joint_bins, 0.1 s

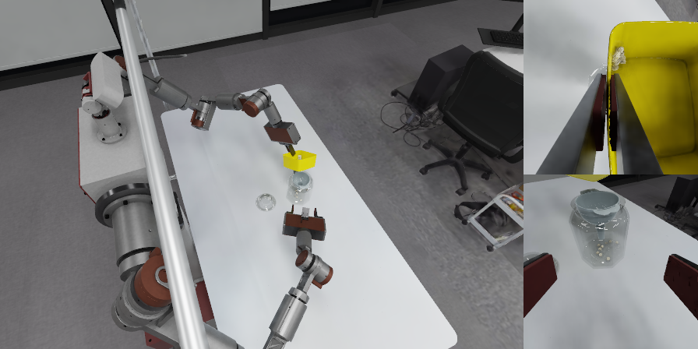R joints 139 -53 -144 -87 88 41 -33, 536 -153 154, 43 76 -48, 86 -51 -2, 84. L joints -129 -87 140 -94 -30 85 -84, 603 114 192, 32 -39 -86, 38 -79 49, 3. Camera 171 -626 1180, 21 55 -81, 93 -36 0

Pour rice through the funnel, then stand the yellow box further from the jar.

131 124 131 118 97 141 172 254 132 139 131 121 135 127 135 0
